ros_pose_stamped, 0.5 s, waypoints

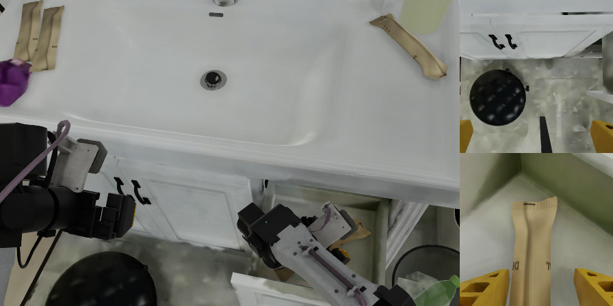R 383 -30 -260, 46 -58 -68, -75 -66 5, 49. L 267 350 18, 46 -1 -89, -1 -100 0, 94. Camera 57 13 588, 50 22 -84, 23 -97 -12
right_pose: {position: {x: 0.3829, y: -0.0297, z: -0.2602}, orientation: {x: 0.838, y: -0.368, z: 0.356, w: 0.189}}
right_gripper: {position: 0.0488}
left_pose: {position: {x: 0.2673, y: 0.3503, z: 0.0177}, orientation: {x: 0.972, y: -0.006, z: 0.237, w: 0.003}}
left_gripper: {position: 0.0940}

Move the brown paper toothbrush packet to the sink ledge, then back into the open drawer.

right_pose: {position: {x: 0.3580, y: -0.0316, z: -0.1662}, orientation: {x: 0.824, y: -0.386, z: 0.393, w: 0.134}}
right_gripper: {position: 0.0502}
left_pose: {position: {x: 0.2674, y: 0.3503, z: 0.0179}, orientation: {x: 0.971, y: -0.006, z: 0.237, w: 0.003}}
